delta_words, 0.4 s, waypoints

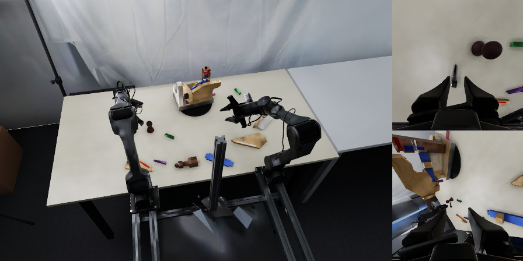R 140 952 866, -69 63 35, 46 76 -46, 46. L -326 1083 898, 3 100 -3, 87 -4 -50, 28. Camera 1146, 0 78 63, 100 0 0

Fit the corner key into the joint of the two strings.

R right 0 open 1 L left 1 down 6 away 2 tipaway 0 close 1
